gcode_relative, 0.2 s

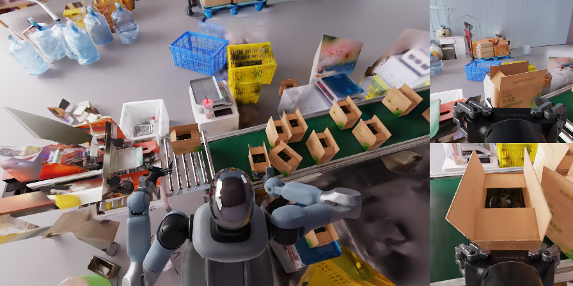R 468 -243 78, 68 5 -73, 9 -100 1, 95. L 422 339 351, 93 -24 -28, -26 -97 -2, 104. Camera -198 35 1466, 54 1 -84, -1 -100 -3

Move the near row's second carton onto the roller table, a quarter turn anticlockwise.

T1 G91 G1 X-3.4 Y22.4 Z40.3 A-0.2 B-0.2 C10.8 S79.7
